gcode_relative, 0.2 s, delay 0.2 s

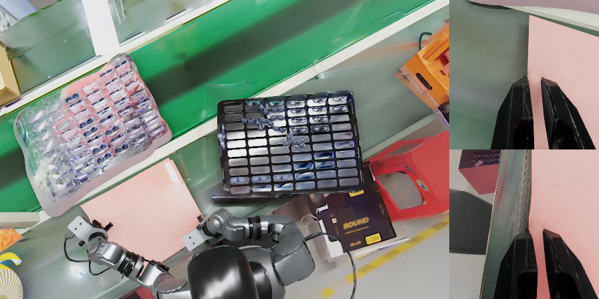R 105 109 21, -18 63 -75, 96 26 -1, 9. L 261 410 45, 58 34 -74, 48 -88 -3, 10. Camera 146 -50 1084, 20 -3 -98, -32 -95 -4

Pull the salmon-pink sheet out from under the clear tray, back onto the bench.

T1 G91 G1 X-2.0 Y-0.9 Z-1.1 A0.0 B0.1 C0.1 S0.0
T2 G91 G1 X-2.6 Y-0.6 Z-8.3 A1.1 B-1.2 C-0.4 S0.0
